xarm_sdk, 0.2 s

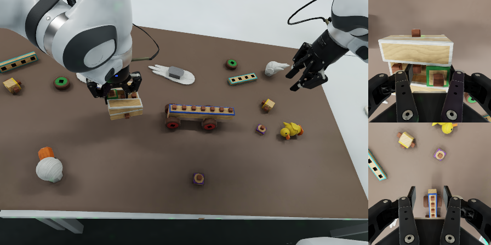R 481 -403 231, -1 18 -98, -100 0 1, 47. L 441 108 126, 3 3 -100, -31 95 2, 55. Camera 8 11 714, 52 -15 -84, -2 -99 16
right.set_servo_cartesian([481.1, -403.4, 231.2, 179.5, 10.3, -89.9])
right.set_gripper_position(458)
left.set_servo_cartesian([440.8, 107.8, 126.2, 178.9, 2.1, -162.0])
left.set_gripper_position(530)

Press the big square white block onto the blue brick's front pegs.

left.set_servo_cartesian([436.8, 65.4, 183.2, 180.0, 1.2, -166.5])
left.set_gripper_position(140)
